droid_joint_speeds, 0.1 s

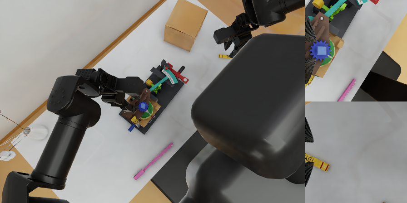R joints -51 -81 104 -109 -29 36 23, 194 -436 110, -7 5 -100, 91 -40 -9, 33. L joints -54 42 -77 -105 -5 5 -82, 293 52 259, -38 -25 -89, -59 80 2, 27. Camera 140 119 1049, 14 -14 -98, -70 -71 0

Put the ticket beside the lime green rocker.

[0.30, 0.00, -0.08, 0.50, -1.28, -0.21, -0.88, 0.64, 0.00, 0.00, 0.00, 0.00, 0.01, 0.00, 0.00, 0.72]
